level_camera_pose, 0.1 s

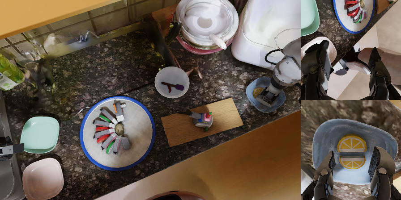R 433 788 290, 11 99 -8, -62 0 -79, 61. L -356 605 77, 67 69 26, 73 -68 -6, 62. Camera 812, 0 94 33, 100 0 0
R608697322511599492438500421061 L411651269567569526573432494062

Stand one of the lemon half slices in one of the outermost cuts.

R609699322511599492439501421062
